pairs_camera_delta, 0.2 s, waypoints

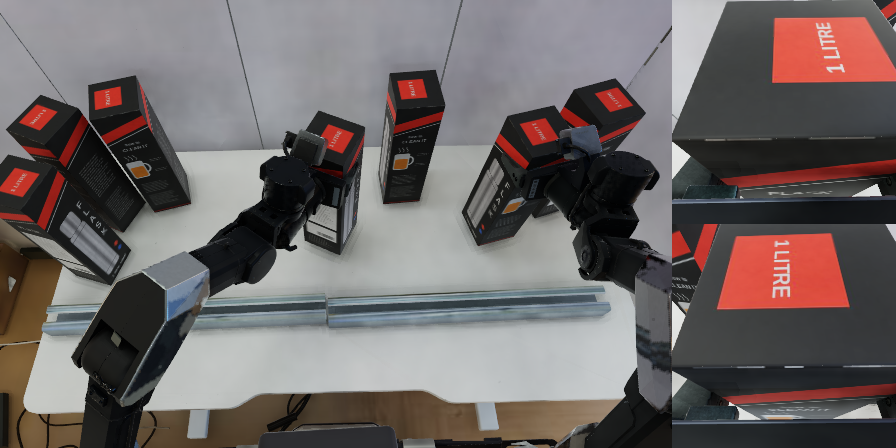R 327 -119 764, -27 -67 69, 96 -25 13, 84. L -9 -109 768, 40 -63 67, 91 37 -21, 84. Camera 891, -1 -49 -87

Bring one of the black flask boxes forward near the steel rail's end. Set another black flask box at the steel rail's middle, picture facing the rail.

R: position x=+19 y=+11 z=-4 rotation rx=-0.4 ry=-1.2 rz=-2.2 grip=-7 | L: position x=-6 y=+10 z=-9 rotation rx=+0.2 ry=+4.9 rz=+7.6 grip=-7
